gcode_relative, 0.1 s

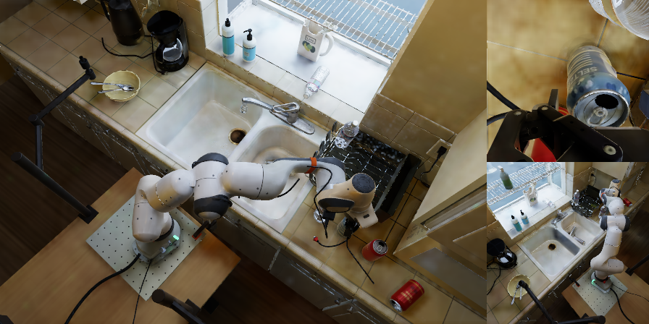R 464 -615 102, 5 -16 -99, 95 31 0, 88. Camera -113 -530 1410, 35 28 -89, 64 -77 1

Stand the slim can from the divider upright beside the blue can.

G91 G1 X-0.8 Y1.8 Z14.4 A-0.6 B-0.1 C0.7 S87.6
